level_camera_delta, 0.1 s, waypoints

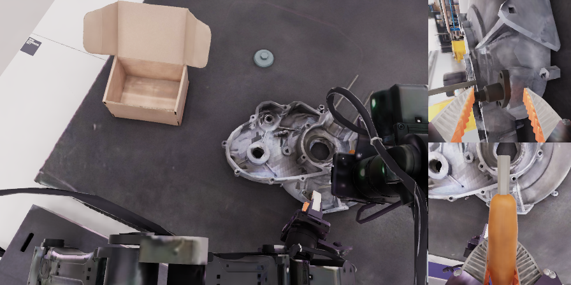R 226 542 116, 1 99 13, 99 1 -14, 18. L 209 695 107, 39 40 83, -17 92 -36, 45. Camera 750, 0 94 33, 100 0 0

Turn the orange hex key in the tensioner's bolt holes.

R497501511500468496482 L500500500500500500499
